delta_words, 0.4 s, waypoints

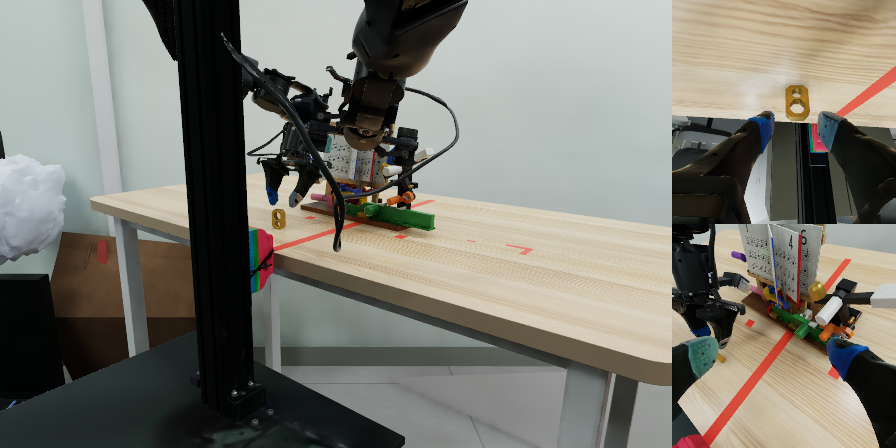R 39 81 792, -2 39 92, 98 17 -5, 93. L -100 183 876, -23 87 -44, 88 -1 -48, 39. Camera 230, 0 25 97, 100 0 0

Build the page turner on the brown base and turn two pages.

R right 0 open 1 L left 6 down 25 near 17 cw 1 tipleft 1 close 1
